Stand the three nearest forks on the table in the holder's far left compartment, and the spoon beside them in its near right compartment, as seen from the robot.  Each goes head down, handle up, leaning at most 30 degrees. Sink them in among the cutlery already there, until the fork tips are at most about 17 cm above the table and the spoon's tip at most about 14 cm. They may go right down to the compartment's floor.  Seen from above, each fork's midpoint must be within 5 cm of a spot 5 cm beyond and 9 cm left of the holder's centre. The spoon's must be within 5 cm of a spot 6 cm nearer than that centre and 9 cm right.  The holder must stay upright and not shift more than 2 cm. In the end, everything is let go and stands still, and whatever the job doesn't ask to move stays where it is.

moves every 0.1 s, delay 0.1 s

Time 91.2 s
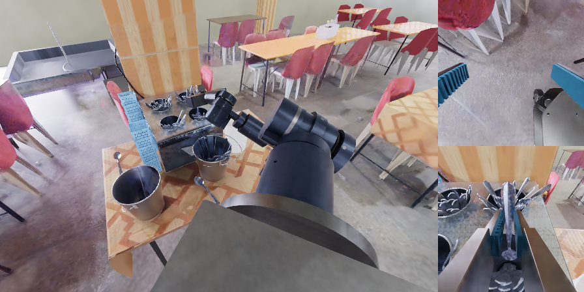C543 R468615458455541579587500550011e553625371 L394688162451585521541500591092e493631113 E433542

R499508501499500500500
R499508501
R500506501
R500505501499500499500
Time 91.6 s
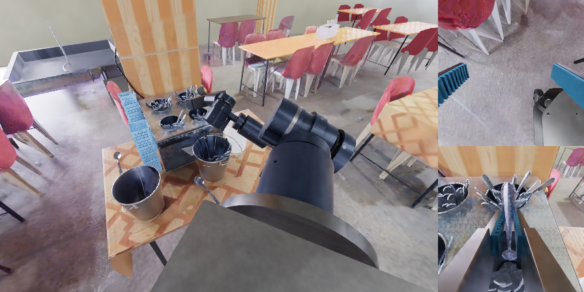C543 R467618458455542579587500550011e553625371 L394688162451585521541500591092e493631113 E433542

R499505501
R499505500
R500505500
R500504501
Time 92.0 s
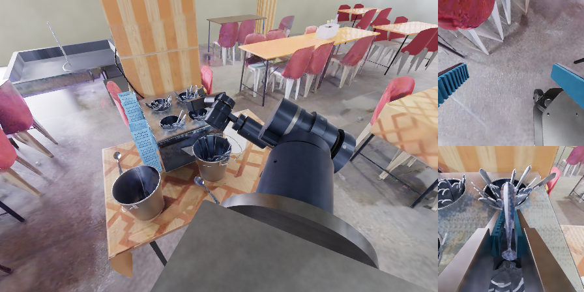C543 R467620459455543578587500550011e553625370 L394688162451585521541500591092e493631113 E433542

R499504501499500500500
R500504500
R500503500
R500503500
